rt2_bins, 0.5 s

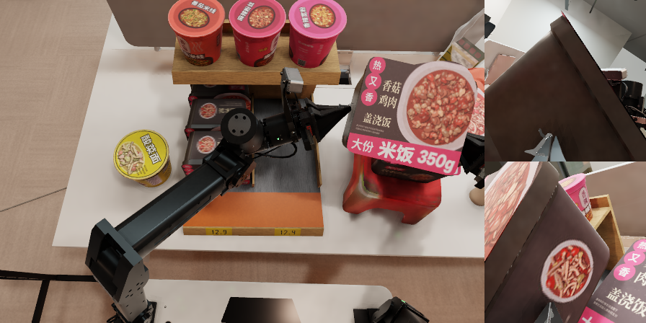R 321 -304 405, 73 67 -14, 57 -71 -41, 0. L 361 -124 406, 20 -94 29, -84 -1 55, 0. Camera 60 46 873, 39 1 -92, 3 -100 0

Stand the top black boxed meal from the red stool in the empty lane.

0 111 154 114 103 93 150 255 113 160 115 130 89 126 255
